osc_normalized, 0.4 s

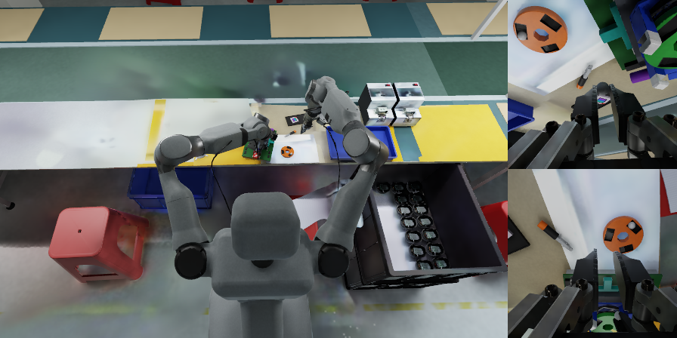R 641 -226 151, 4 18 -98, -97 23 0, 17. L 641 -93 123, 48 -36 -80, 59 81 -1, 11. Camera -160 26 1257, 47 -1 -88, -2 -100 0

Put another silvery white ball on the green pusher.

[0.000, 0.000, 0.000, 0.000, 0.000, 0.000, 0.66, 0.178, 0.226, -0.008, 0.009, -0.013, 0.145, 1.00]
